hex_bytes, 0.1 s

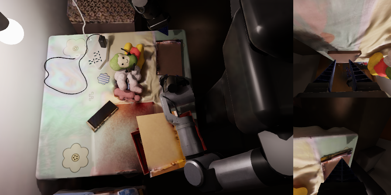R 109 901 624, 48 88 -8, 88 -46 14, 0. L 126 906 380, 5 80 60, -100 0 8, 45. Camera 956, 0 96 28, 100 0 0

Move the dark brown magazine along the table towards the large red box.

8107D384C800800800FFF8307FB85480080080091D
